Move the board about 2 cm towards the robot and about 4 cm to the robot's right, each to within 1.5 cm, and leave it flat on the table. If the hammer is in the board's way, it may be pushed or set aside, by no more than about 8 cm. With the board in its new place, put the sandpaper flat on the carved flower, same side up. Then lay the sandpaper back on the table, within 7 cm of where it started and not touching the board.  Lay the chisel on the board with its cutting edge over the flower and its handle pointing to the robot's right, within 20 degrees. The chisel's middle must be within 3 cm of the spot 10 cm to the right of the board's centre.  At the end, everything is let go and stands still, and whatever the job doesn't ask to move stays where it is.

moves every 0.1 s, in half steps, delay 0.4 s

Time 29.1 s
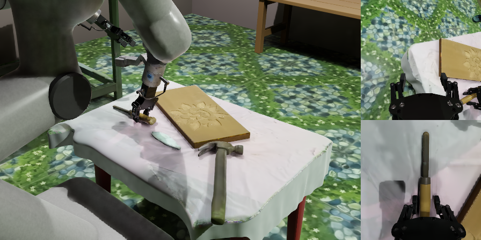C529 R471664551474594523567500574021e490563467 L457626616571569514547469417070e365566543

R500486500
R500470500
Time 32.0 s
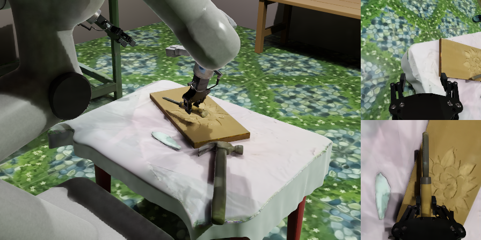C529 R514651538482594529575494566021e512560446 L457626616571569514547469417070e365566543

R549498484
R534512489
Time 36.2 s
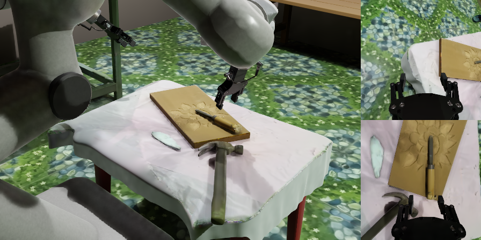C529 R533637522483594531577493563049e523553429 L457626616571569514547469417070e365566543

hold
hold
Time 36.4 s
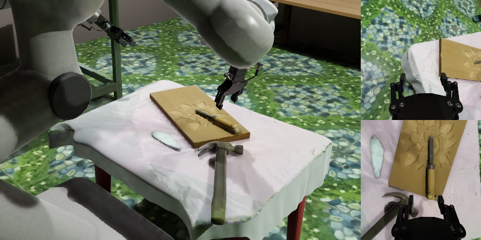C529 R533637522483594531577493563049e523553429 L457626616571569514547469417070e365566543

hold
hold
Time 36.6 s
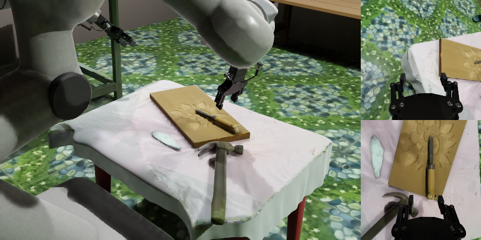C529 R533637522483594531577493563049e523553429 L457626616571569514547469417070e365566543

hold
hold
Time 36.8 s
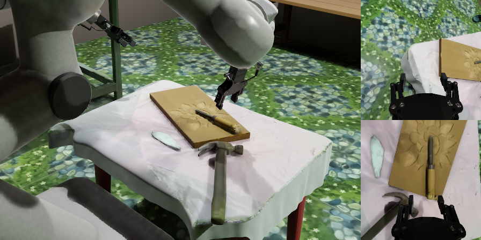C529 R533637522483594531577493563049e523553429 L457626616571569514547469417070e365566543

hold
hold
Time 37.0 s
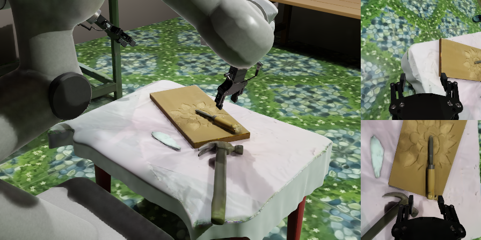C529 R533637522483594531577493563049e523553429 L457626616571569514547469417070e365566543

hold
hold
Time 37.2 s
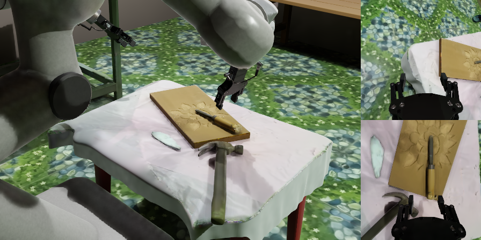C529 R533637522483594531577493563049e523553429 L457626616571569514547469417070e365566543

done
